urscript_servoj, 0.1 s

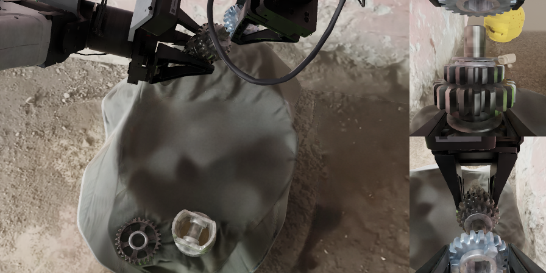R joints 26 121 118 -71 -27 -54, 387 -36 188, 3 53 -85, 100 -9 -2, 45. L joints -19 124 76 1 71 43, 390 9 109, -9 -97 -24, -100 9 3, 39. Camera 25 -15 702, 39 3 -92, 4 -100 -2
servoj([0.4490, 2.1053, 2.0665, -1.2313, -0.4761, -0.9485]) # right
rq_move(139) # right
servoj([-0.3297, 2.1623, 1.3299, 0.0255, 1.2416, 0.7461]) # left
rq_move(155) # left

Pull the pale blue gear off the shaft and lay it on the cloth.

servoj([0.4530, 2.1113, 2.0688, -1.2327, -0.4773, -0.9518]) # right
rq_move(167) # right
rq_move(255) # left
